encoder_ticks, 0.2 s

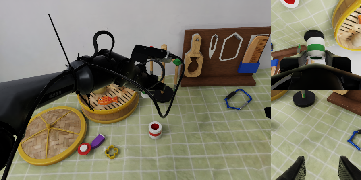R joints -30 69 -34 69 51 -100, 297 -277 185, 68 45 -58, 54 -84 -1, 34. L joints -32 113 -87 4 27 -10, 451 7 137, 56 -32 -76, 47 88 -3, 40. Camera 18 20 539, 71 4 -70, -1 -100 -7
1710,2832,1660,2836,2631,908,34,1689,3333,1062,2095,2354,1933,40

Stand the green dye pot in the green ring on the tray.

1710,2832,1660,2836,2631,908,34,1735,3298,1076,2046,2355,1986,29
